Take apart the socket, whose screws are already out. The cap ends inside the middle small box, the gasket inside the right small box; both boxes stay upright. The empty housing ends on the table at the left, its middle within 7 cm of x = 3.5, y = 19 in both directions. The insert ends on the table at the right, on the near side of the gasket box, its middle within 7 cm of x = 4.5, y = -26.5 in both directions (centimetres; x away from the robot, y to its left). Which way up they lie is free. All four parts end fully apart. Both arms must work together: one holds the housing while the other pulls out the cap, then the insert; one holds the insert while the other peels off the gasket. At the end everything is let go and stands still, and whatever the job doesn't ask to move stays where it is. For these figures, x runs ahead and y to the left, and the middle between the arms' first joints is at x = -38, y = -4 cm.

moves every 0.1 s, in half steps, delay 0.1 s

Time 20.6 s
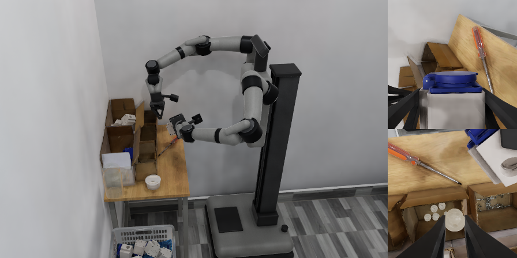C534 R457759651511599488501488401020e513679700 L480762640481552583540582458064e555709554

R468526513527496531490
R469528507527496531490
R470530503527496531490
R468536502527496531490
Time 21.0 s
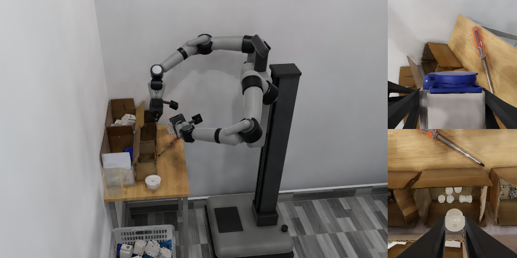C534 R449766654488599510503510401020e514677697 L480762640481552583540582458064e555709554

R472544503523496529490
R471548505519498526490
R475552509514500520490
R479558510509500513490
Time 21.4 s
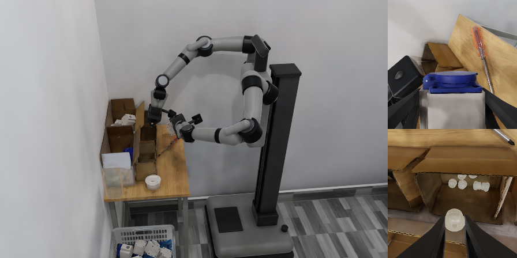C534 R444773656471593522502523403020e514679693 L480762640481552583540582458064e555709554

R481560512505500511490
R476558515503502510490
R476558517503502508490
R474558517503502506490
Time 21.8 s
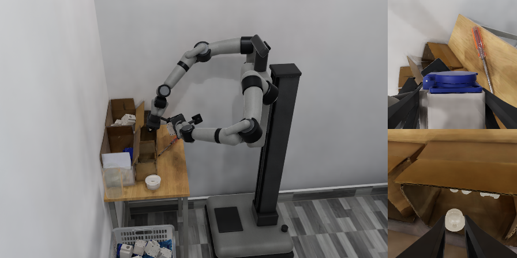C534 R440784658465590525500527404020e511686691 L480762640481552583540582458064e555709554

R478554514504502502490
R483546512504502502490
R487536509
R494522503
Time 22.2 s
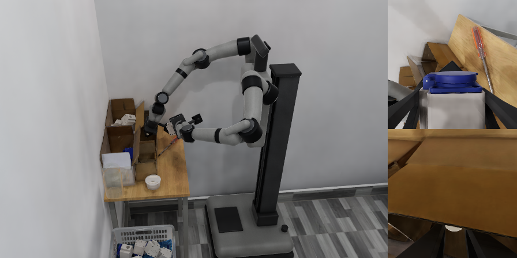C534 R436793662463589527498529404020e510693689 L480762640481552583540582458064e555709554

R492518503
R489516505502500500490
R493520505
R496518500502500500490
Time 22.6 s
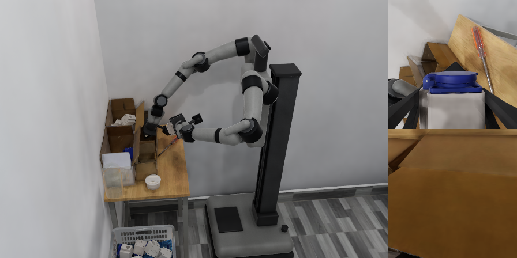C534 R434797663463588529498530405020e509697688 L480762640481552583540582458064e555709554

R496516500
R496514502
R494514503
R496510502
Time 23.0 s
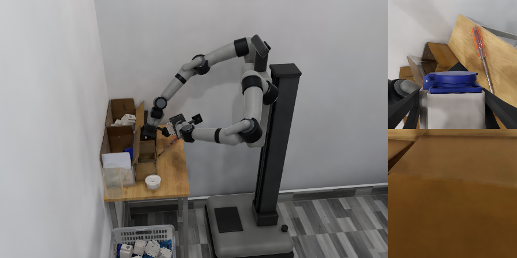C534 R433799664462588529498531405020e509700686 L480762640481552583540582458064e555709554

R500506500
hold
hold
hold
R500500498502500500540 L495508493509494489490
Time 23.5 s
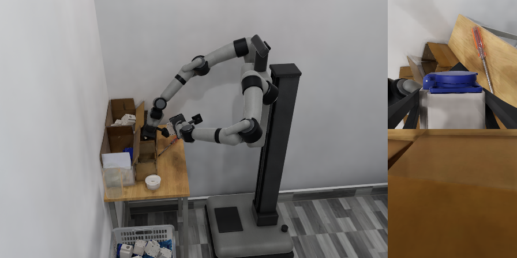C534 R432800664462588529497531405020e509701686 L480762640481552583540582458064e555709554

R500500498502500500540 L491516487517490478490
R500500498500500500536 L493514489514492481490
R500500504502502500516 L498514496514494481490
R498500504 L495514493519492476490
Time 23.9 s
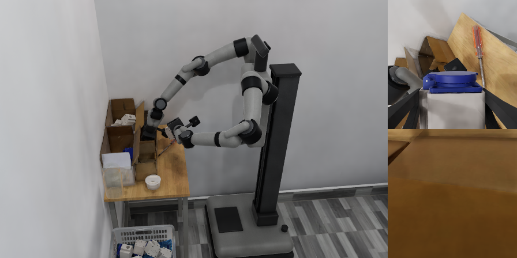C534 R433800663462588529498530405058e509701686 L478764636481548586551580467064e555711555

R498500504 L495514493514492481490
R505490494498498500500 L498514496510494485490
R511480491 L498506500512494485490
R509470489 L494508495514494483490
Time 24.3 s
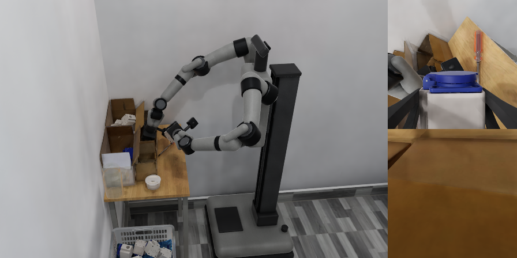C534 R434800663463588529499530405059e509700686 L476767634481543588562575477064e554714555

R498466500 L496508496511494487490
R500468502500502502500 L498510500512496485490
R504470498 L496508500514494485490
R504468496498502500500 L496510498514494483490
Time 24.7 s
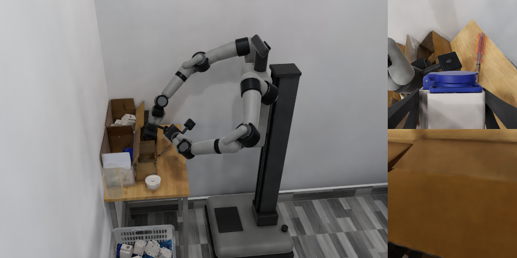C534 R436795660463589527500529404059e509696688 L475768632480538590570570486064e554716556

R502470498 L500508500512494485490
R504470498 L498508502512496485490
R506468497498502500500 L496508502512494485490
R506466497 L496510500512494485490
